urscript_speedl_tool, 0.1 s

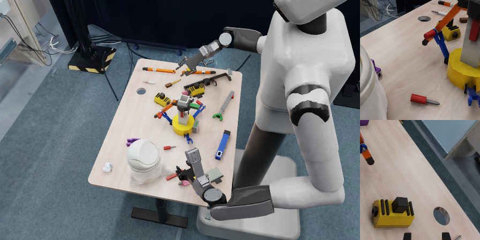R 4 968 1014, -82 42 -39, -56 -49 67, 31. L 15 1026 533, -39 52 76, 89 0 46, 37. Camera 1121, 0 80 60, 100 0 0

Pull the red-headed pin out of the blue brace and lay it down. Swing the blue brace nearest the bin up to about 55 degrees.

speedl(in_tool([0.011, -0.048, -0.022, 0.12, 0.12, -0.34]), a=5) # right
rq_move(145) # right
speedl(in_tool([-0.022, 0.084, 0.049, -0.24, -0.03, 0.17]), a=5) # left
rq_move(122) # left
